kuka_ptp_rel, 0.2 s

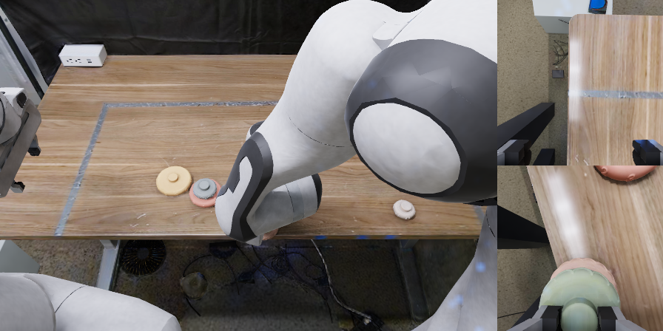R joints 59 18 -15 -151 24 167 -6, 321 11 59, -1 0 -100, 95 -31 -1, 26. L joints -14 -17 51 -151 20 139 -25, 342 487 224, 0 0 -100, 100 0 0, 77. Camera -98 54 781, 62 -1 -79, -2 -100 0

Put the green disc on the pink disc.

R: PTP_REL {A1 0.32, A2 0.43, A3 -0.07, A4 0.10, A5 1.31, A6 0.32, A7 3.02}
R: GRIP(0.0)
L: GRIP(78.0)
